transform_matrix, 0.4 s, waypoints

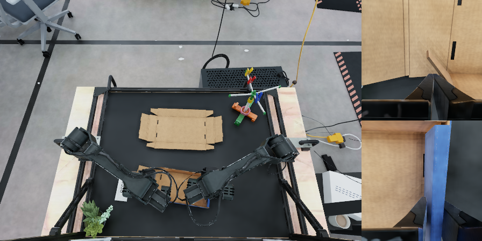R -178 -104 34, -1 -8 -100, -15 -99 8, 9. L -192 156 55, 1 1 -100, -12 -99 -1, 0. Camera -294 19 1025, 42 0 -91, 1 -100 0
right matrix: 0.989 -0.151 -0.007 -0.178 -0.151 -0.986 -0.077 -0.104 0.004 0.077 -0.997 0.034; gripper: 0.009
left matrix: 0.992 -0.125 0.007 -0.192 -0.125 -0.992 0.009 0.156 0.006 -0.009 -1.000 0.055; gripper: 0.000

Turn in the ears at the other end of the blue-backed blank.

right matrix: 0.989 -0.147 -0.001 -0.178 -0.147 -0.987 -0.067 -0.103 0.009 0.066 -0.998 0.034; gripper: 0.000
left matrix: 0.988 -0.151 0.015 -0.179 -0.151 -0.988 0.029 0.136 0.010 -0.031 -0.999 0.055
